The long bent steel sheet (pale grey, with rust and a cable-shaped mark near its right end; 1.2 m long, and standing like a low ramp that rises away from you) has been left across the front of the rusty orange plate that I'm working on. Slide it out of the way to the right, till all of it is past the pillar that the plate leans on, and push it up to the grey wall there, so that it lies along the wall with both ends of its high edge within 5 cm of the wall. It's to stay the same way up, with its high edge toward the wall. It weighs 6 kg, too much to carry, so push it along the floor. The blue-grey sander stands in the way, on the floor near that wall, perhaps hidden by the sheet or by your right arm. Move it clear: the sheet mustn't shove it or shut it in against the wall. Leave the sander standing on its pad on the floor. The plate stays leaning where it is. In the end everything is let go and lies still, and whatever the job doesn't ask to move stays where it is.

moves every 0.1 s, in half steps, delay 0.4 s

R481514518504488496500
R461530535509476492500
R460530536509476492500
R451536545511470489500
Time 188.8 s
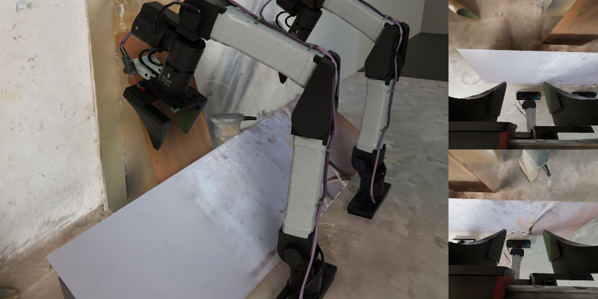C523 R538579574460588524553502584087 L465580459460589524550498587087

R447536546514464489500
R454526536514468492500
R448528542516464490500
R444524549519462490500
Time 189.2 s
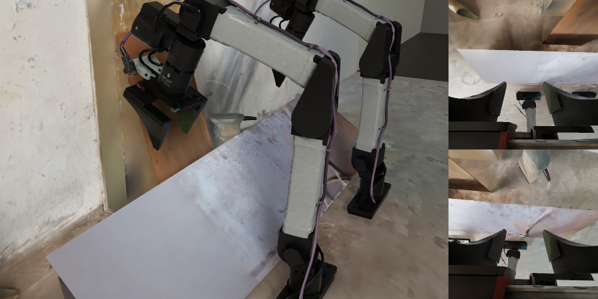C523 R534583579462590522547498588087 L465580459460589524550498587087

R451516542517468495500
R447522546518466493500
R446522547520462492500
R453514540518468493500
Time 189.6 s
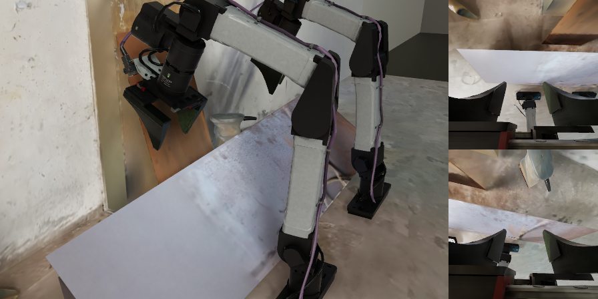C523 R526591585465592519530492595087 L465580459460589524550498587087

R447522546519466490500
R445526550520462489500
R453516543517468492500
R450526543516466490500
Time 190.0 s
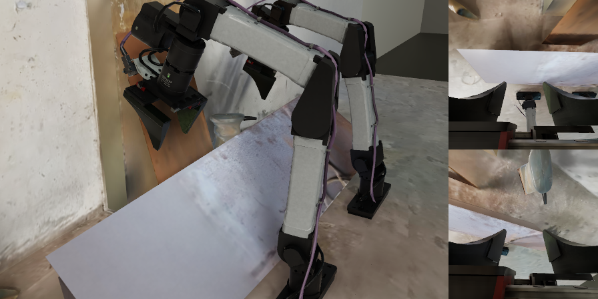C523 R520595591466592518517487598087 L465580459460589524550498587087

R447528546517462489500
R451522539517468492500
R450530540517466489500
R451532539516466490500
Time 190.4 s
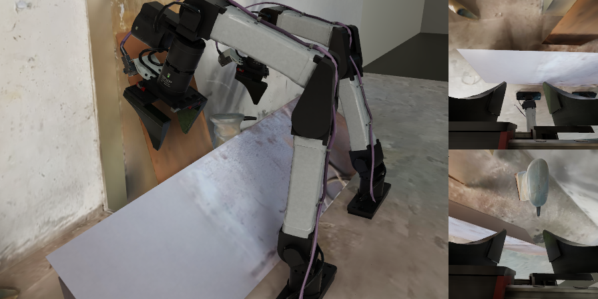C523 R514601597468593518502482598087 L465580459460589524550498587087

R450530543516468490500
R464522529511476492500
R470518524511478492500
R473514518510480493500
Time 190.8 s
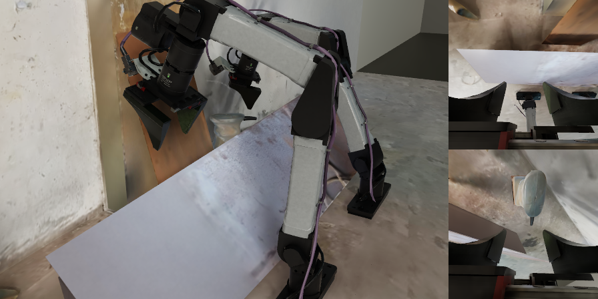C523 R508606604469593519486476596087 L465580459460589524550498587087

R473514518510482493500
R476520515507484493500
R480520511506486492500
R483516508506486494500
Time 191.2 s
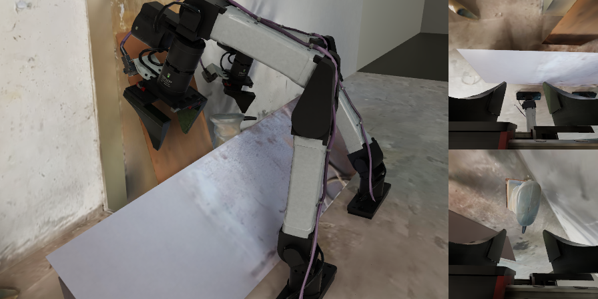C523 R503610609470593520476473593087 L465580459460589524550498587087

R483512508506486494500
R484512507506488494500
R481514510506488494500
R486514505503490494500
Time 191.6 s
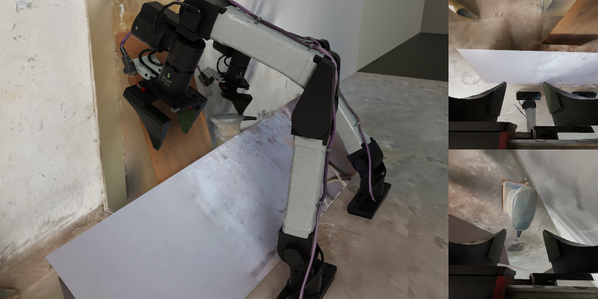C523 R500612611471593520470471591087 L465580459460589524550498587087

R489508503503492494500
R493506498501494496500
R497504494500496494500
R500506492500496494500
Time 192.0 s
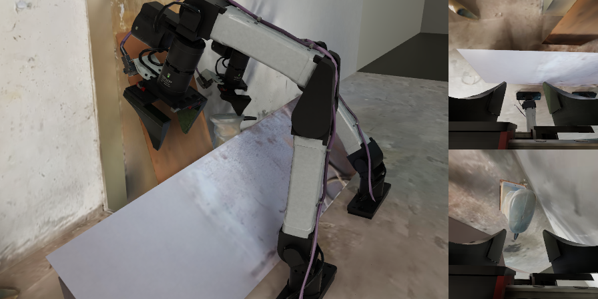C523 R499614613471593520467470589087 L465580459460589524550498587087

R500508492500496494500
R500508492499496493500
R500510492499496493500
R500508492499496493500
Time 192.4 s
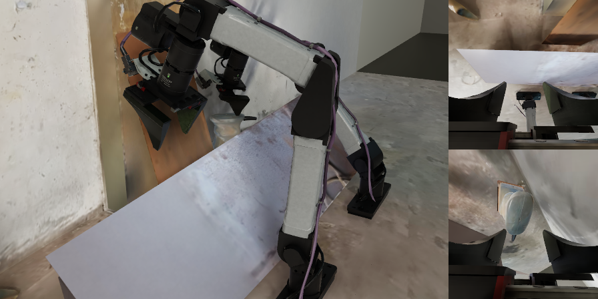C523 R498613614470593521466469589087 L465580459460589524550498587087

R502510490499496493500
R502510490499496493500
R502510490499496493500
R502510490499496493500
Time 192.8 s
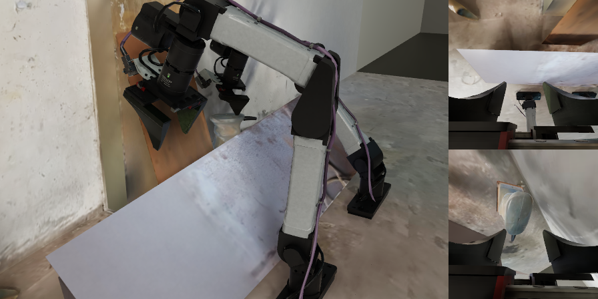C523 R498613614469593521466468589087 L465580459460589524550498587087

R502510490499496493500
R500530489499500493500
R497548489499502493500
R493558490500504494500
R487532498506506503500
R482500504510508510500
R482488507510508510500
R483480505511506511500
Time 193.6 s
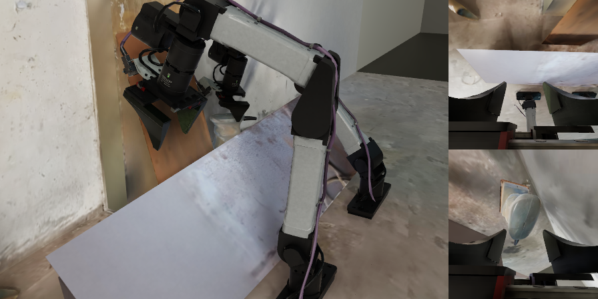C523 R499623612476596517463475590087 L465580459460589524550498587087

R487484504508506509500
R492484500507504507500
R490480501506504509500
R490486501506504509500
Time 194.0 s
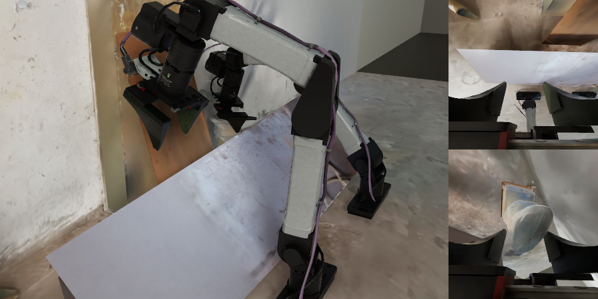C523 R497628612476595519465474590087 L465580459460589524550498587087

R492488500504504507500
R490490498506504506500
R492482500506502506500
R493482498506502506500
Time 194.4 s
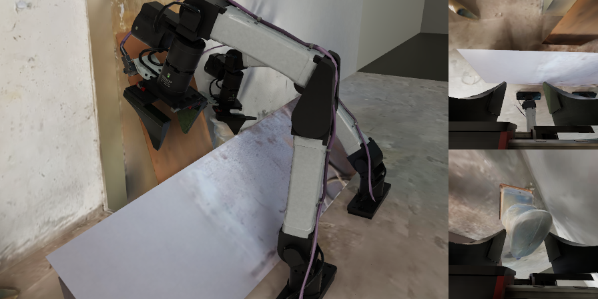C523 R496631613476595520466473590087 L465580459460589524550498587087

R494480497504502504500
R497480497504502504500
R497478497504502504500
R497478497504502504500
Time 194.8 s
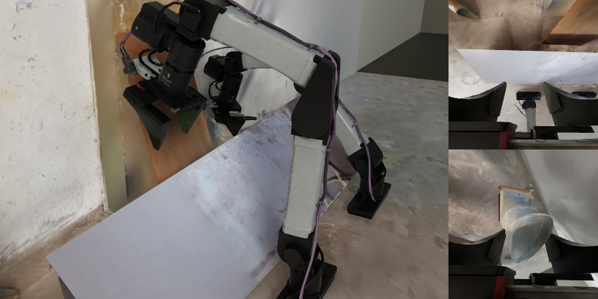C523 R495632613475595520466472590087 L465580459460589524550498587087

R497478497504502504500
R497478497504502504500
R497478497504502504500
R497478497504502504500
R499478499503502506500
R499480501
R499488501
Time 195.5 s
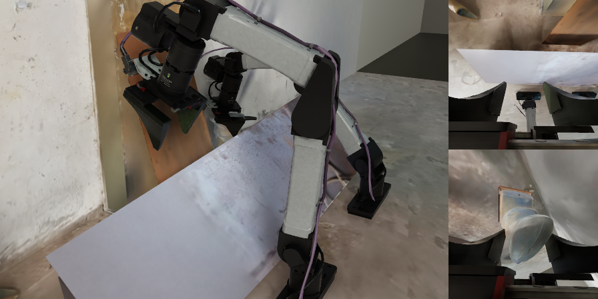C523 R495632613475595520466472590087 L465580459460589524550498587087

R499492501
R500492500
R499492501
R501492501
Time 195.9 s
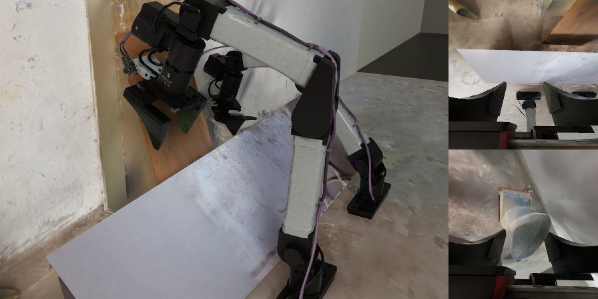C523 R495630612474594521467470590087 L465580459460589524550498587087

R500492500
R500492503
R500492500
R500492500
R500492503
R501492501
R501492501501502501460
R501492501501502501460
R500492503501500501460
R500492503501500501460
R500492503501500501460
R500494503
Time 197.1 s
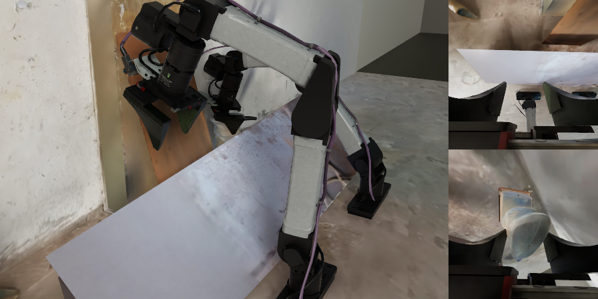C523 R495630612474594521468471590081 L465580459460589524550498587087

R500492503
R500492503
R500494503
R500494503
R500494503
R500492503
R500492503
R500494503
R500494503
R500494503
R500494503
R500494503
R497462506506500506490
R496432507511500511490
R493412510514500514490
R491392511518498519490
R490382518522498520460
R490372527525498523460
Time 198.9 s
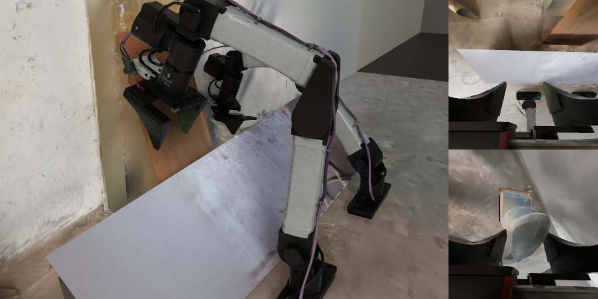C523 R495630612474594521469471590080 L465580459460589524550498587087

R487364532528500526460
R484354535531500529460
R481360535531500529460
R478352535532500530460
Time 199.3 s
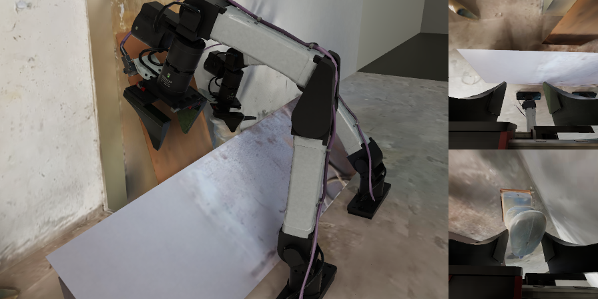C523 R495627609473594519468472591072 L465580459460589524550498587087

R478358535532500530460
R480362536532500530460
R477362539533498532460
R478364538533498532460
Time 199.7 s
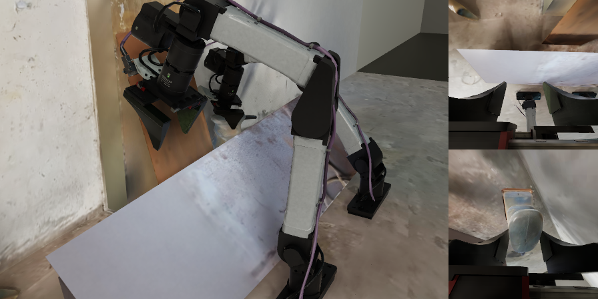C523 R496625609473594520468472591067 L465580459460589524550498587087

R478364538533498532460
R478364538533498532490
R478364538533498532490
R477364536533498532490
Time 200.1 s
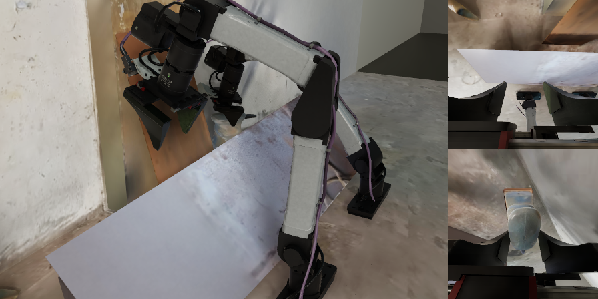C523 R496623609473594520469472591062 L465580459460589524550498587087

R475358535533500532490
R477362534531500532490
R481386529526500527490
R487412521521500522490
R487424521518500519490
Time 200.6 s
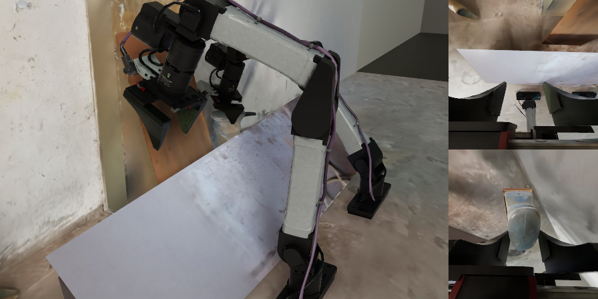C523 R495618610469592523469467589062 L465580459460589524550498587087

R487428521518500519490
R487428521518500519490
R486428522518500519490
R486428522518500519490
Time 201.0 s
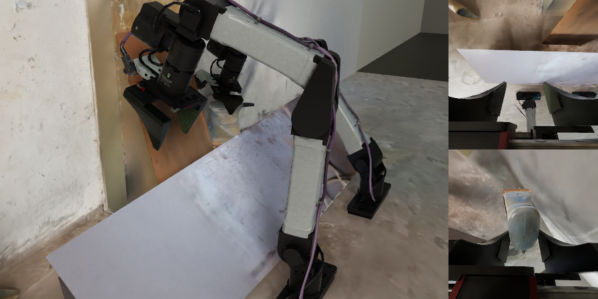C523 R494613611466590526470463588062 L465580459460589524550498587087

R486428522518500519490
R486430522518500519490
R486430522518500519490
R487434521518500519490
R487436521518500519490
R487436521517500517490
R486438522517500517490
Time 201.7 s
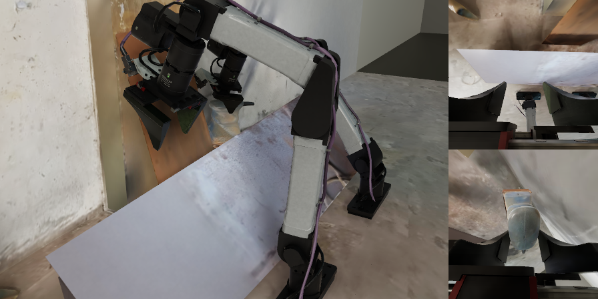C523 R494612611466590527470463588062 L465580459460589524550498587087

R486442522517500517490
R484444521517500517490
R484444521517500517490
R486446522517500517490
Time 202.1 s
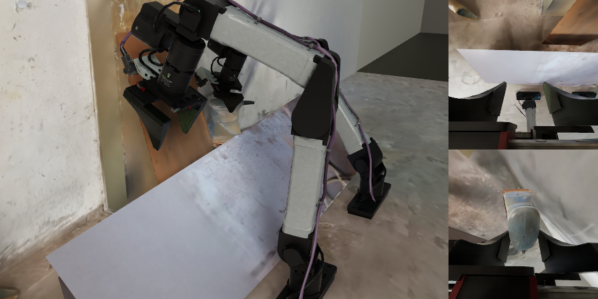C523 R494611611465590527470462588062 L465580459460589524550498587087

R484444521517500517490
R484444521517502517490
R484444521517500517490
R486444522517500517490
R486444522517502517490
R484444521517502517490
R484446521517500517490
R500500500500500500490
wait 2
R497496503
R494494506
R493494507
R493494507
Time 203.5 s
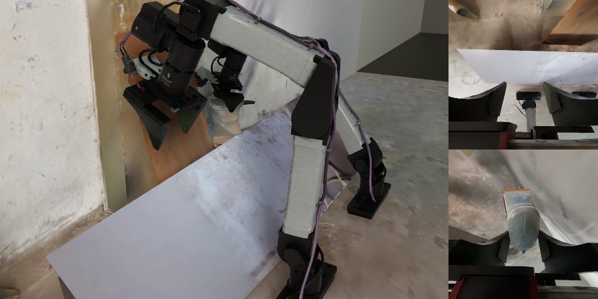C523 R495611611466590526470463588062 L465580459460589524550498587087

R501502507497492500490
R511510509492486497490
R520518509487478496490
R525526512483476494490
R524536510480474491490
